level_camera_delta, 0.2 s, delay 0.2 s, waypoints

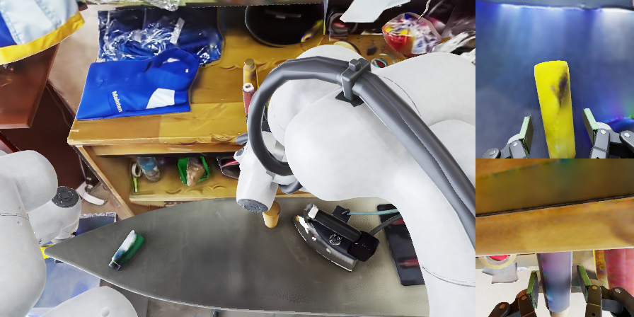R 51 782 674, 22 12 97, -98 1 22, 56. L -677 1163 409, -45 89 -10, -22 0 98, 70. Camera 845, -6 84 53, 100 8 0

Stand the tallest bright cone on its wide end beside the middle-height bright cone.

R493490468493511502514 L500500499499501500499
